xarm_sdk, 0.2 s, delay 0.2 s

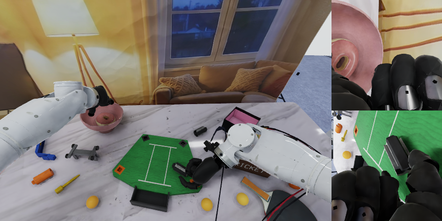R 422 -75 53, 51 61 -60, 76 -65 -1, 47, tips -65 -103 192, -54 -162 206, -50 -116 104, -25 -109 113, -14 -106 107. L 699 325 161, 32 56 -76, 87 -49 0, 85, tips -54 87 212, -40 192 218, -23 116 122, -2 110 119, 11 106 111. Camera 164 -9 619, 72 1 -69, 0 -100 -2
right.set_servo_cartesian([422.2, -75.2, 53.2, -179.0, -52.8, 49.0])
right.set_gripper_position(424)
right.move_thumb(-64.9, -102.6, 192.1)
right.move_index(-53.8, -161.7, 205.8)
right.move_middle(-49.9, -116.0, 103.8)
right.move_ring(-25.5, -108.8, 112.8)
right.move_little(-14.1, -106.5, 107.4)
left.set_servo_cartesian([699.1, 325.2, 160.8, 179.8, -40.2, 60.6])
left.set_gripper_position(763)
left.move_thumb(-53.6, 87.4, 212.4)
left.move_index(-40.0, 192.1, 217.5)
left.move_middle(-23.3, 116.4, 121.8)
left.move_ring(-2.4, 109.5, 119.3)
left.move_little(11.2, 106.1, 111.4)

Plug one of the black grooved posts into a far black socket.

right.set_servo_cartesian([422.1, -76.5, 38.2, -180.3, -52.1, 50.6])
right.set_gripper_position(452)
right.move_thumb(-64.8, -102.7, 192.1)
right.move_index(-53.7, -161.5, 205.8)
left.set_servo_cartesian([699.2, 325.1, 160.8, 179.7, -40.2, 60.6])
left.set_gripper_position(780)
left.move_thumb(-53.4, 87.4, 212.5)
